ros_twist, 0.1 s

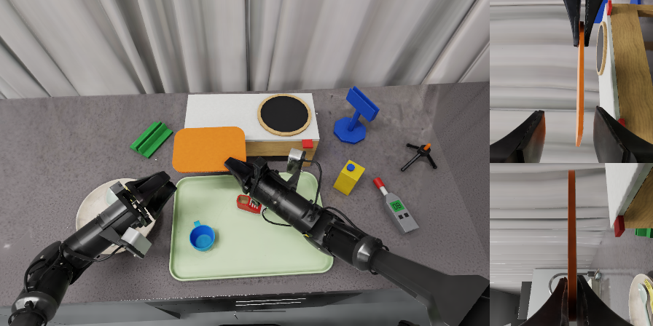R 330 21 192, 65 76 0, 0 0 -100, 5. L 285 154 201, 67 -74 4, 2 -3 -100, 36. Camera 4 -2 722, 53 0 -85, -2 -100 -1

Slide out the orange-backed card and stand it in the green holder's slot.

right_twist: {linear: {x: 0.000, y: 0.000, z: 0.000}, angular: {x: 0.00, y: 0.00, z: 0.00}}
right_gripper: {position: 0.000}
left_twist: {linear: {x: 0.004, y: 0.001, z: 0.004}, angular: {x: 0.00, y: -0.01, z: 0.04}}
left_gripper: {position: 0.035}
